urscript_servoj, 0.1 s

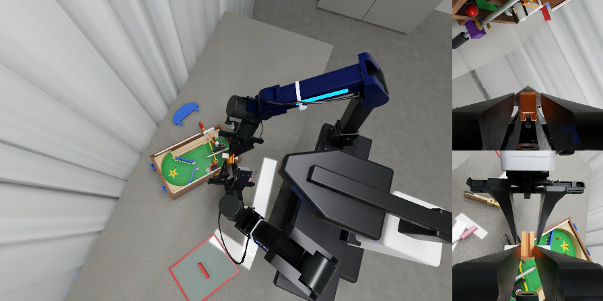R joints 21 103 73 -32 -33 87, 357 -2 222, 14 68 -72, 81 34 48, 17. L joints -16 107 32 58 44 42, 358 25 198, 48 -85 -23, 82 33 47, 30. Camera 303 190 962, 11 -26 -96, -92 -39 0
servoj([0.3687, 1.8019, 1.2760, -0.5571, -0.5718, 1.5192]) # right
rq_move(204) # right
servoj([-0.2800, 1.8724, 0.5630, 1.0061, 0.7639, 0.7332]) # left
rq_move(164) # left

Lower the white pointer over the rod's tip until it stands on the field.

servoj([0.3724, 1.8026, 1.2747, -0.5611, -0.5708, 1.5172]) # right
rq_move(255) # right
servoj([-0.2800, 1.8738, 0.5638, 1.0069, 0.7634, 0.7330]) # left
